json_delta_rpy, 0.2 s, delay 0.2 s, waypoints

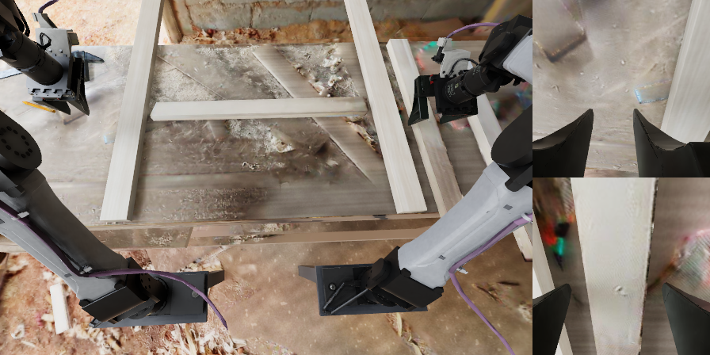R 395 -447 31, 30 1 -95, 4 -100 0, 86. L 416 430 82, 20 9 -97, 0 -100 -9, 38. Camera 59 5 566, 33 -3 -94, -4 -100 2

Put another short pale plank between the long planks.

{"right": {"position": {"x": 0.0, "y": 0.0, "z": -12.0}, "rotation": {"roll": 0.3, "pitch": -0.1, "yaw": 0.3}, "grip": 1.00}, "left": {"position": {"x": -0.8, "y": -0.1, "z": -0.9}, "rotation": {"roll": -0.3, "pitch": -0.4, "yaw": -0.3}}}
